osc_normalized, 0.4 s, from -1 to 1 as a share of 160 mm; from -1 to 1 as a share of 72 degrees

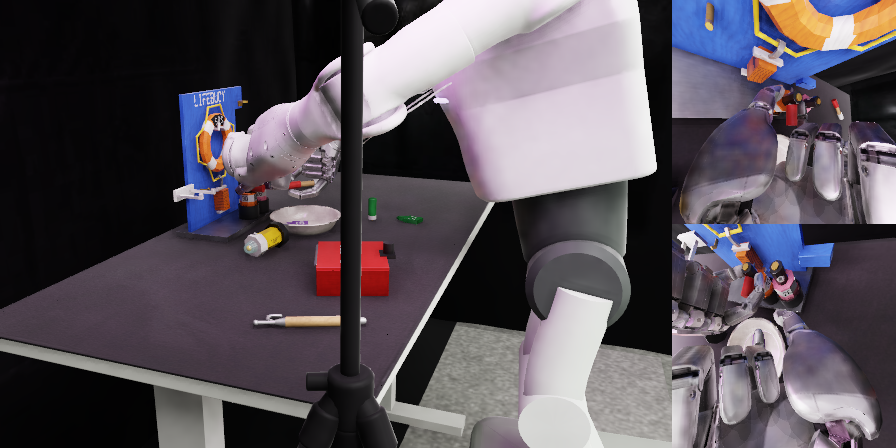R 500 -69 78, 72 57 -40, 68 -70 23, 31, tips -52 -75 196, -48 -116 196, -28 -78 95, -8 -81 90, 11 -88 80. L 574 -18 84, 85 -41 -33, -41 -91 8, 30, tips -49 80 190, -48 118 191, -28 84 91, -7 86 85, 10 93 75. Camera -27 1183 391, 30 -91 -28, -95 -31 0

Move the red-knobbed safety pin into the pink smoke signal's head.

[-0.004, -0.004, 0.002, -0.001, 0.002, 0.000, 0.36, 0.000, 0.000, 0.000, 0.000, 0.000, 0.000, 0.000, 0.000, 0.000, 0.000, 0.000, 0.000, 0.000, 0.000, 0.000, -0.160, 0.072, 0.063, 0.000, 0.000, 0.000, 0.32, 0.000, 0.000, 0.000, 0.000, 0.000, 0.000, 0.000, 0.000, 0.000, 0.000, 0.000, 0.000, 0.000, 0.000, 0.000]
